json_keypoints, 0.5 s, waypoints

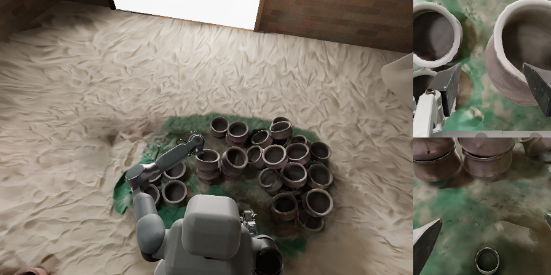R 300 -202 248, 80 13 -58, 16 -99 0, 101. L 605 136 366, 27 9 -96, 29 -96 -1, 62. Camera -100 12 1626, 56 4 -83, 9 -100 1
{"right": {"points": [204.2, -217.8, 318.5, 290.3, -141.8, 248.5, 310.0, -261.6, 248.1]}, "left": {"points": [572.7, 124.7, 480.5, 617.3, 96.8, 365.1, 593.4, 175.4, 366.1]}}

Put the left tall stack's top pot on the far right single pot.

{"left": {"points": [629.3, 117.5, 461.4, 666.4, 92.1, 342.9, 638.7, 169.0, 346.0]}}
